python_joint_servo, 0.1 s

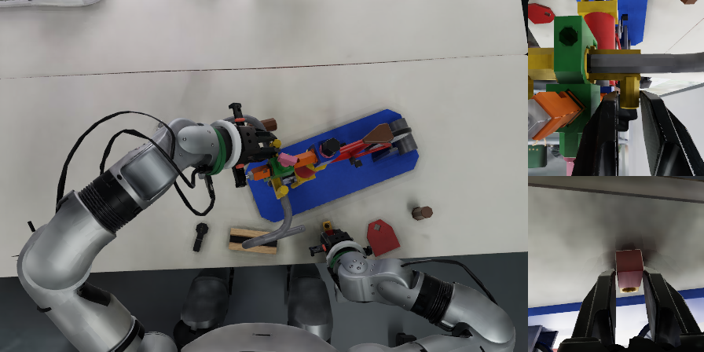R joints -31 -71 53 -43 -73 -27 57, 193 -122 13, 42 14 -90, -28 96 2, 16. L joints -124 55 -103 5 82 -33 32, 319 -9 217, 20 -68 -71, 96 29 -1, 12. Camera 176 -7 862, 15 2 -99, 3 -100 -1
right.servo_j([-0.534, -1.245, 0.930, -0.747, -1.271, -0.472, 0.995])
right.gripper.move(0.016)
left.servo_j([-2.172, 0.968, -1.794, 0.081, 1.434, -0.580, 0.564])
left.gripper.move(0.012)

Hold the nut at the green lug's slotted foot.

right.servo_j([-0.567, -1.281, 0.914, -0.771, -1.183, -0.494, 1.006])
right.gripper.move(0.000)
left.gripper.move(0.000)
